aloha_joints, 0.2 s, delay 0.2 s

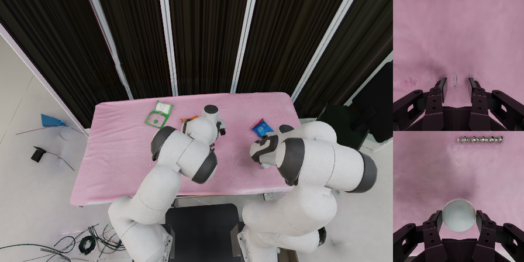R joints -27 2 10 -160 -1 162 -60, 362 -358 72, 0 0 -100, -1 -100 0, 51. L joints -51 37 21 -114 -25 147 19, 521 -50 23, -1 -1 -100, -98 -22 1, 33. Camera -115 37 1153, 54 -1 -84, -3 -100 -1
[-0.892, 0.652, 0.365, -1.988, -0.429, 2.562, 0.331, 0.39, -0.466, 0.040, 0.171, -2.796, -0.015, 2.834, -1.053, 0.60]

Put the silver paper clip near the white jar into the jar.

[-0.892, 0.667, 0.364, -1.979, -0.431, 2.575, 0.330, 0.39, -0.466, 0.040, 0.171, -2.796, -0.015, 2.834, -1.053, 0.13]
